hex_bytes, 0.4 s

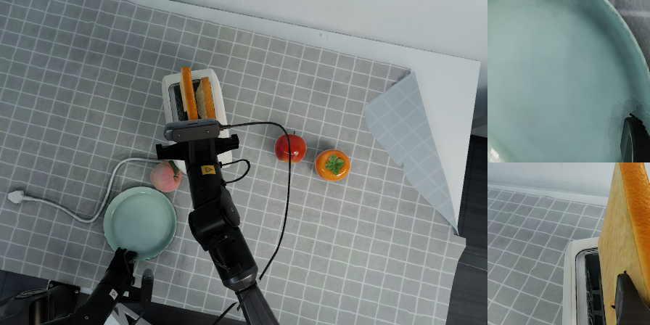R -94 651 149, -24 52 82, 97 18 16, 12. L -277 898 -149, 9 89 45, -19 46 -87, 5. Camera 922, 1 99 10, 100 -1 0

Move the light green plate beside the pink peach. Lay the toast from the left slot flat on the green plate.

7FC801801800800800E7C7E97B8836802802806FFF
